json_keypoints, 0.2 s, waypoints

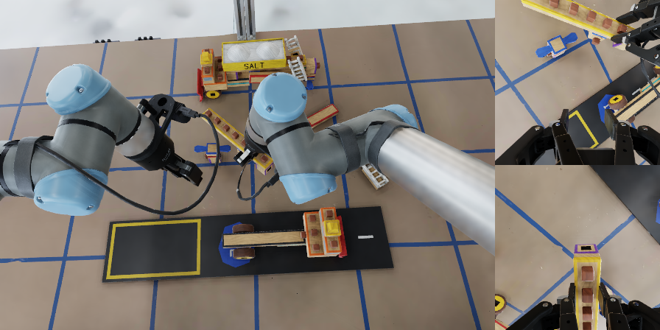R 532 -14 115, 19 16 -97, -70 71 -2, 31. L 453 133 169, -4 -27 -96, -49 -83 25, 54. Camera 197 -27 807, 40 4 -92, -3 -100 -6
{"right": {"points": [509.1, -33.6, 231.6, 549.6, -32.4, 115.7, 513.6, 4.0, 114.8]}, "left": {"points": [458.3, 164.9, 284.6, 435.2, 101.9, 178.5, 471.3, 163.3, 159.7]}}

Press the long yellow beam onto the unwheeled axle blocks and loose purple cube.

{"right": {"points": [509.1, -33.7, 231.6, 538.7, -21.4, 115.5, 524.6, -7.1, 115.1]}, "left": {"points": [474.4, 156.6, 286.4, 455.3, 94.8, 178.9, 483.1, 160.9, 161.3]}}
